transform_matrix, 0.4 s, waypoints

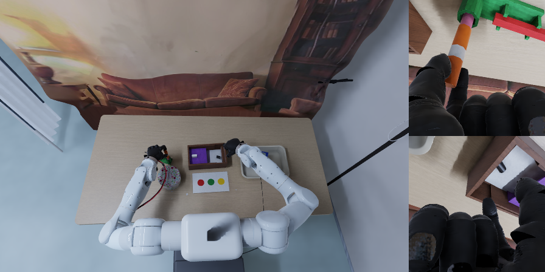R 497 -143 149, -15 50 -86, -99 -3 16, 40, tips 2 -125 192, 3 -172 195, -5 -135 119, 4 -134 105, 26 -135 103. L 522 239 133, 23 -73 -65, 94 33 -3, 15, tips 21 138 189, 21 165 184, -2 143 106, 14 142 90, 39 133 86. Camera -103 27 1410, 50 -2 -87, -4 -100 0
right matrix: -0.050 -0.987 -0.154 0.497 -0.868 -0.033 0.495 -0.143 -0.494 0.158 -0.855 0.149; gripper: 0.040; thumb: 0.002 -0.125 0.192; index: 0.003 -0.172 0.195; middle: -0.005 -0.135 0.119; ring: 0.004 -0.134 0.105; little: 0.026 -0.135 0.103
left matrix: -0.233 0.945 0.230 0.522 0.605 0.326 -0.727 0.239 -0.761 -0.030 -0.647 0.133; gripper: 0.015; thumb: 0.021 0.138 0.189; index: 0.021 0.165 0.184; middle: -0.002 0.143 0.106; ring: 0.014 0.142 0.090; little: 0.039 0.133 0.086

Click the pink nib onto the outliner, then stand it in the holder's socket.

right gripper: 0.043; thumb: 0.003 -0.126 0.191; middle: -0.006 -0.136 0.119
left matrix: -0.234 0.945 0.229 0.522 0.607 0.325 -0.725 0.240 -0.760 -0.031 -0.650 0.121; gripper: 0.000; index: 0.021 0.166 0.184
